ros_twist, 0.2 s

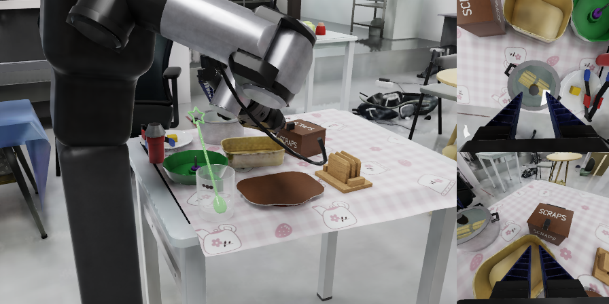R 410 32 77, 62 55 -56, 65 -76 -3, 18. L 347 244 113, 4 -25 -97, -99 -14 0, 51. Camera -142 -1011 495, 35 86 -37, 93 -38 -1

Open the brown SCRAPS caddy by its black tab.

right_twist: {linear: {x: 0.038, y: 0.000, z: -0.001}, angular: {x: 0.10, y: -0.18, z: 0.09}}
right_gripper: {position: 0.019}
left_twist: {linear: {x: 0.000, y: 0.000, z: 0.000}, angular: {x: 0.00, y: 0.00, z: 0.00}}
left_gripper: {position: 0.050}
